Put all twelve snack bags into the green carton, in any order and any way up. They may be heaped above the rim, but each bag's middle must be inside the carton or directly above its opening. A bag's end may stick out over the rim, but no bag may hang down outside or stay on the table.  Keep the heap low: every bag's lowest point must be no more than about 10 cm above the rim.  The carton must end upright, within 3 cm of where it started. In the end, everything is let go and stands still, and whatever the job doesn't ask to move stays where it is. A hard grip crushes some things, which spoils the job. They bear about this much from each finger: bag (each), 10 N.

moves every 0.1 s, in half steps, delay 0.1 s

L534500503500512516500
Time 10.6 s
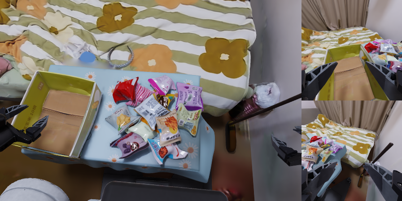C569 R606664285473558577594500533080e572641179 L406664304536556574589501455079e423638189

L566502506501522534500
L613500519499540550500
L640500530498552560500
L661496560498560560500
L667498585496564558500
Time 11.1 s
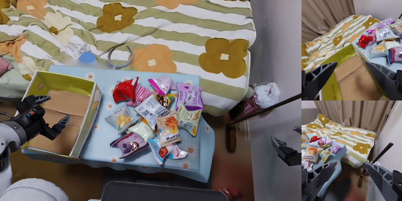C569 R606664285473558577594500533080e572641179 L431665311529573562560536429079e412632198

L665496564497570556500
L656498529495572556500
L648502488491572551500
L642502464491576555500e517480723
L651500430488588557500e565506721
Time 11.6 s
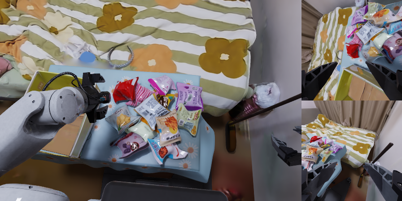C569 R606664285473558577594500533080e572641179 L466665318524587542498544410079e391622243

L668496406488598559500e589452760
L678494405486610559500e623390783
L674496406488618563500e670354782
L666510422488628565500e705358749
L652524442490632563500e730370699
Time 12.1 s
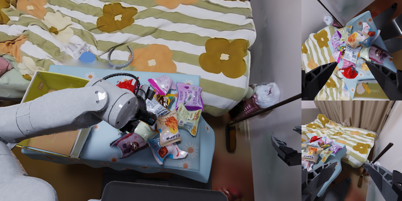C569 R606664285473558577594500533080e572641179 L504665299523596514433526430079e409618280

L592574479493604550500e672424613
L533616509494562525500
L498612502491526511500
L497582494496508504500
L496542496e508494503
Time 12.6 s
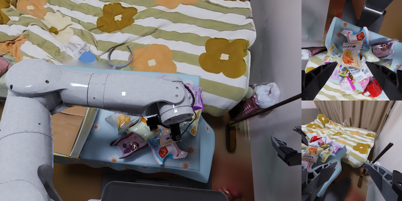C569 R606664285473558577594500533080e572641179 L516686297504600502403505477079e435609300

L498514496e507482507
L497500506
hold
hold
hold
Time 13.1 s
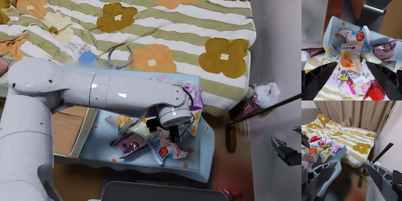C569 R606664285473558577594500533080e572641179 L516688296504600501403504477079e436609300

hold
L502522496
L505544494500500502500
L503556492
L500554496e518506502
L498542496e514496503
L496526502
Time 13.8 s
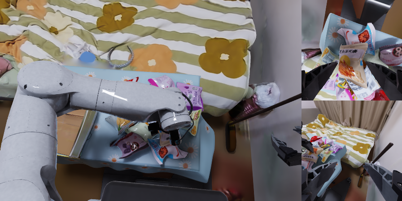C569 R606664285473558577594500533080e572641179 L517699295503600501403504477079e439611300

L498512502
L500506498
L500502496
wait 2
L500502498498502500495
L500502498498502500495
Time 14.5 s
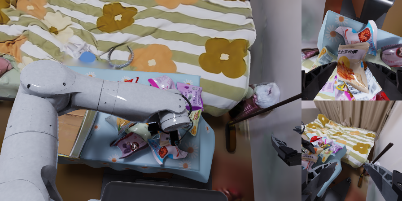C569 R606664285473558577594500533080e572641179 L517701296503600501403503478078e440611300

L500500500500500500493
L500500500500500500494
L500500500500500500495
hold
hold
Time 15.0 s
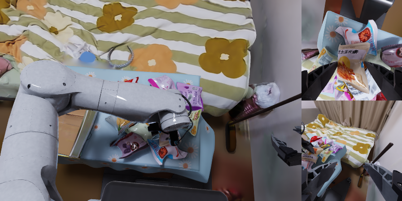C569 R606664285473558577594500533080e572641179 L517701296503600501403503478072e439609300

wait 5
L500470500500500500495
L498438500500500500507
L503394506502494498500
L503366506504490496500
L479362514507484495500e457414506
L448374521507478493500e429410491
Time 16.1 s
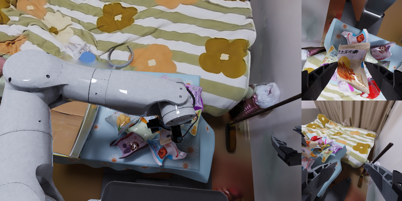C569 R606664285473558577594500533080e572641179 L514676295504600500404504471072e431601299

L402422537509474493500
L374468538509472493500
L358492534507470495500
L358498532505472494500
L358498532503472492500
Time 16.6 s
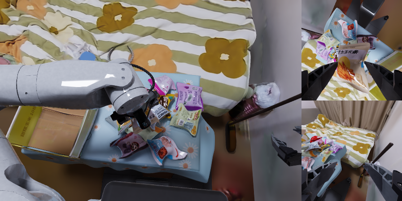C569 R606664285473558577594500533080e572641179 L483666304508599508415511449072e403591283

L358498532503472492500
L358498536505470492500
L358500536505470492500
L356500536503470492500
L356498538503470492500
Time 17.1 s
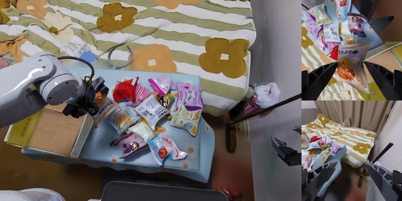C569 R606664285473558577594500533080e572641179 L443666314513598513433519429072e383590250

L356498538503468492500
L355498540505468490500
L355502540505470490500
L353506540503470490500
L386554531501470490500e500488498
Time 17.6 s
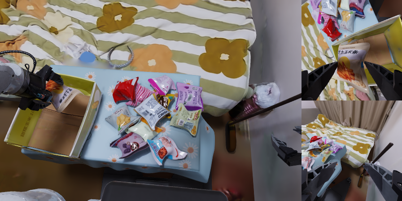C569 R606664285473558577594500533080e572641179 L408668324518596521455527415072e380590236

L418602520501472492500e500492520
L460634498497482494500
L485640492496486496500
L497614490496492498500
L495582489
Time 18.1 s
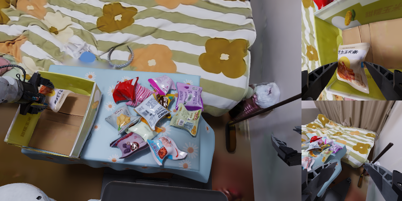C569 R606664285473558577594500533080e572641179 L401695325520595523468529410072e380591241

L494540495
L498514498
hold
hold
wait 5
L500500500500500500514
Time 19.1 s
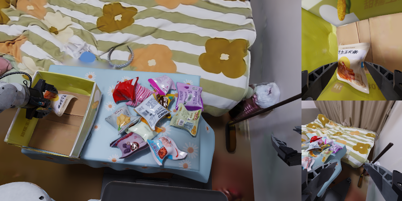C569 R606664285473558577594500533080e572641179 L401700325519595523468528410072e381593244

L500500500500500500508
L500500500500500500505
hold
hold
hold
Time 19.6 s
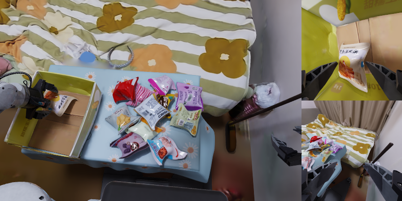C569 R606664285473558577594500533080e572641179 L401700325519595523468528410078e381592243

L497470494
L493440487
L534410505500490498500
L580398522498482496500
L611394533499480494500
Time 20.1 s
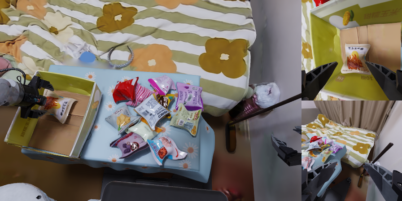C569 R606664285473558577594500533080e572641179 L407685324518596522476526406078e380590241

L613398533497478494500
L629414535497474492500
L635430537497470492500
L643456536493466491500
L647474538493460491500
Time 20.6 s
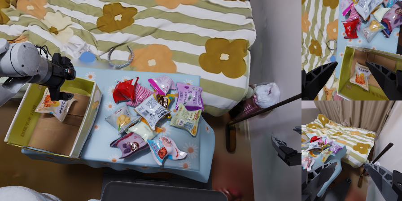C569 R606664285473558577594500533080e572641179 L442666334518596522512520403078e385592256

L649490537493458491500e552552610
L647496534491458491500e568456623
L650506533489456487500
L636508547490444497500e613382636
L645532554488434501500e641428640
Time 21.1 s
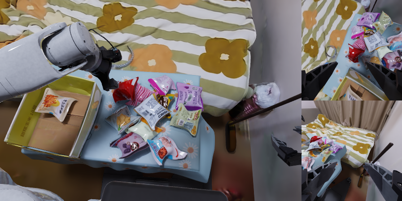C569 R606664285473558577594500533080e572641179 L473665339525595520535510407078e398592278

L655558557485428505500e665464641
L657596555485432507500e686496633
L660626550485436509500e700526618
L651642541485444507500e698554592
L634642529487458505500e679574558
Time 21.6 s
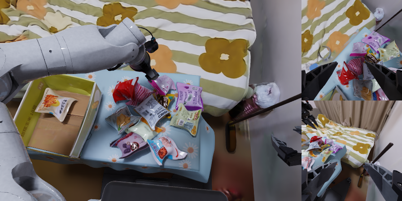C569 R606664285473558577594500533080e572641179 L505683350519596521570502429078e423591297

L569606513496482502500
L519574512500492500500
L504542502
L504514496
hold
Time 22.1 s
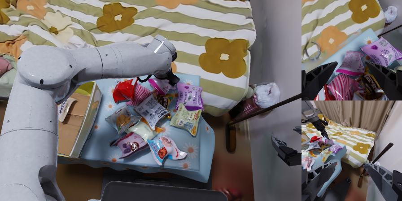C569 R606664285473558577594500533080e572641179 L515699352516597520575501434078e444602303

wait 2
L506524501498498500500
L510546501
L510556503
L507554507
L505542507
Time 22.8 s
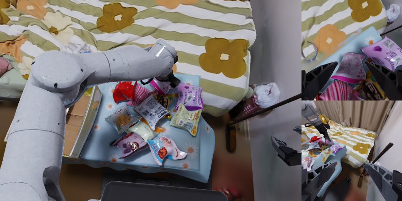C569 R606664285473558577594500533080e572641179 L517709353516597519576500435078e448606302

L504530502
L500514502
L500506500
hold
hold
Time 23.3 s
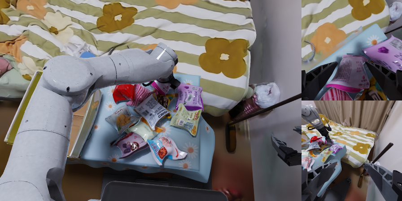C569 R606664285473558577594500533080e572641179 L517712354516597519576501435078e451609302

hold
L500500498498500498495
L500500498498500500495
L498500502500500500493
L500500500500500500493
L500500500500500500493
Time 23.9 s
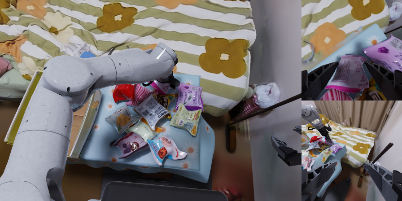C569 R606664285473558577594500533080e572641179 L517712354516597519576500435069e451609302

L500500498498500500493
L500500498500500500493
L500500500500500500493
L500500500500500500493
L500500500500500500494
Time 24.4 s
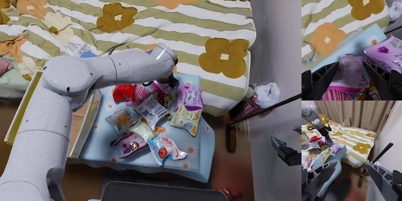C569 R606664285473558577594500533080e572641179 L517712354516597519576500435061e451609302

L500500500500500500495
hold
hold
L500500500500500500507
hold
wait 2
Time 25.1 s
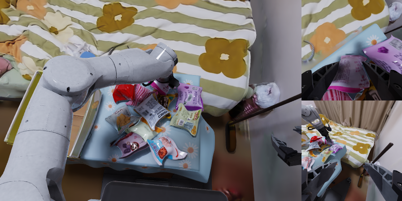C569 R606664285473558577594500533080e572641179 L517712354516597519576500435061e450607302

L503494528
L505486557
L477440532500506500500
L446396493498512500500
L436370472498516498500
L446366461498518496500
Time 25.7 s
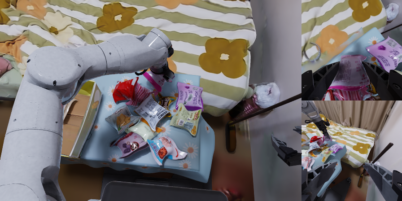C569 R606664285473558577594500533080e572641179 L509696356517597515571498430059e441598302

L442370454498520496500
L436374454498522496500
L419398444498526496500e400418452
L406418435496528496500e398428436
L387454423496530496500
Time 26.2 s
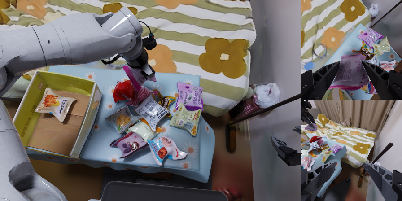C569 R606664285473558577594500533080e572641179 L489669341523597507554493416059e414580292

L383478418497532494500
L382494412495532493500
L382496414495532491500
L382498414495530491500
L382498416497530492500
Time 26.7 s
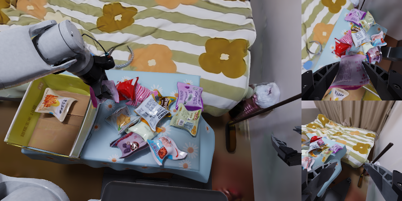C569 R606664285473558577594500533080e572641179 L455666318529595494522487403059e390580264

L386498417497530488500
L387498419497530486500
L395520423497530486500
L402544432500530484500
L436590456499526486500
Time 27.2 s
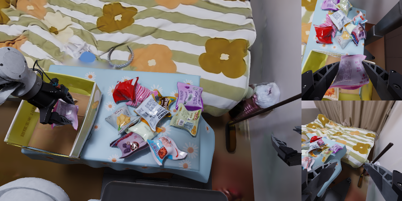C569 R606664285473558577594500533080e572641179 L428671299536592483493484402059e381592243

L468626479499518488500e500460540
L484640480495516493500e507432595
L488642481494514497500
L491612485494508499500
L488584483494504503500
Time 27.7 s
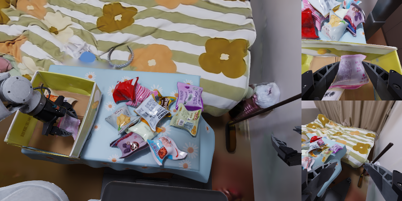C569 R606664285473558577594500533080e572641179 L425704297540589478479486403059e383588254

L493542491
L497514492
hold
L500500500500500500507
hold
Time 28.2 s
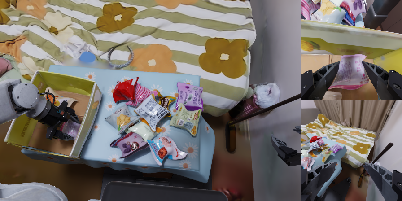C569 R606664285473558577594500533080e572641179 L424707296539589477479485404059e386588261

L500500500500500500521
L500500500500500500521
L500500500500500500513
hold
hold
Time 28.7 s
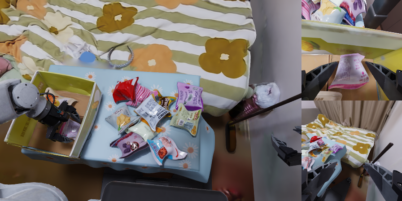C569 R606664285473558577594500533080e572641179 L424707296539589477479485404078e385588258

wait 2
L489472507
L477444514
L484400519506504505500
L494368516509510509500
L549370529517520514500
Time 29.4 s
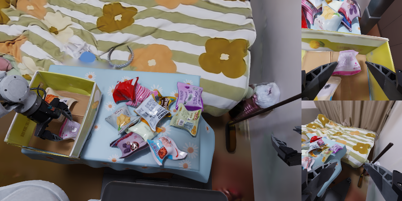C569 R606664285473558577594500533080e572641179 L419690295533591475475483405078e383586254

L587390539520528522500
L623438536516536526500
L639480536513538527500
L642502526507538529500e586456665
L642508524503534526500e607492657
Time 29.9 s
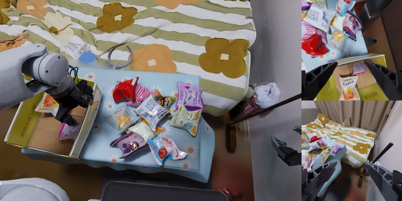C569 R606664285473558577594500533080e572641179 L452676306502598482452485414078e397578273

L652514527500528518500
L648516532502526518500
L643520536502522516500
L645522534500518516500e661536576
L639524534501516514500e664542554
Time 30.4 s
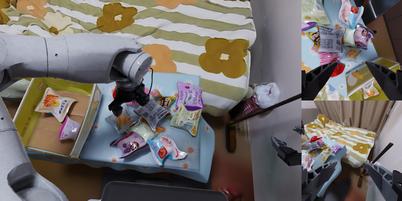C569 R606664285473558577594500533080e572641179 L488681315482597485438477425078e431580299

L640524532499516512500
L590534523499510508500
L545546512
L510534505
L502512498
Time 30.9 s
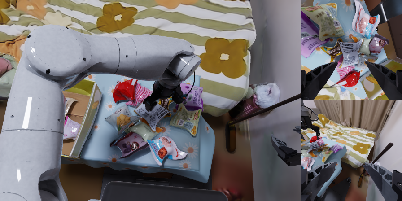C569 R606664285473558577594500533080e572641179 L505688318477596486435474429078e454586305

Le508494499
Le508494499
hold
hold
hold
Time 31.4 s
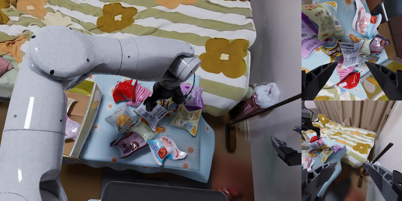C569 R606664285473558577594500533080e572641179 L505689319477596486435474429078e455587305

hold
hold
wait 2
L502526502490502501500
L502552502480504500500
L492566495486500501500
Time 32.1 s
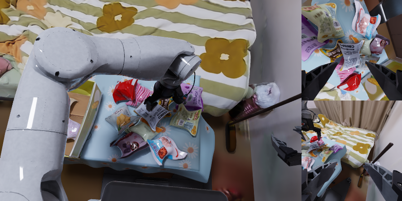C569 R606664285473558577594500533080e572641179 L505693319477595480433469432078e457590304

L487566489494498501500
L489550487
L493532489
L496514498
L498506500e504494500
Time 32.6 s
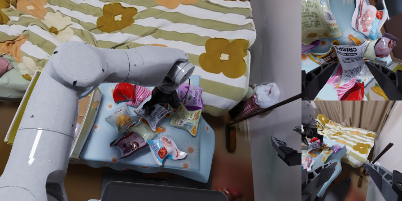C569 R606664285473558577594500533080e572641179 L503703316477594476434467433078e459597304

Le504492500
hold
hold
L500500502502498500495
L500500500502498500495
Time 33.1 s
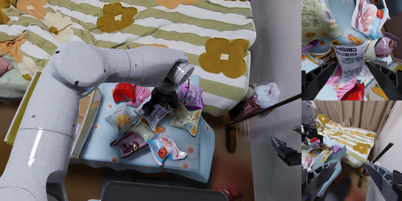C569 R606664285473558577594500533080e572641179 L503703317476594477434467432077e460597304

L500500500500500500493
L500500500500500500493
L500500500500500500493
L500500500500500500494
hold
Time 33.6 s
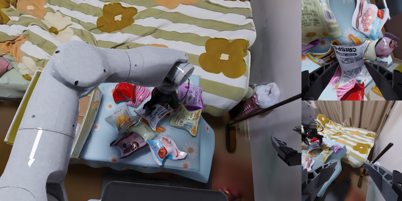C569 R606664285473558577594500533080e572641179 L503703317476594477434467432068e459596304

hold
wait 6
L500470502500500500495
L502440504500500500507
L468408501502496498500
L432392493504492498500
